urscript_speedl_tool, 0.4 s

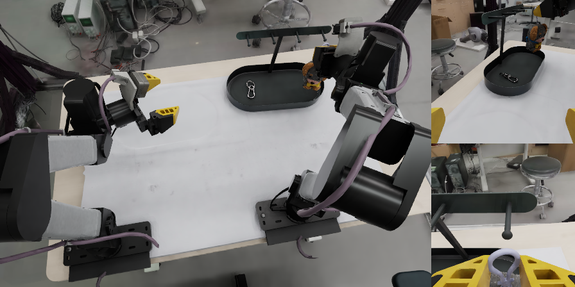R 280 517 526, -12 35 93, 99 3 12, 20. L -120 538 399, 84 12 53, 54 -2 -84, 93. Camera 696, 0 89 45, 100 0 0

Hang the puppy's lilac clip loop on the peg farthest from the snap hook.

speedl(in_tool([0.003, 0.000, 0.001, 0.00, 0.00, 0.00]), a=5) # right
rq_move(234) # right
speedl(in_tool([0.000, 0.000, 0.000, 0.00, 0.00, 0.00]), a=5) # left
rq_move(0) # left
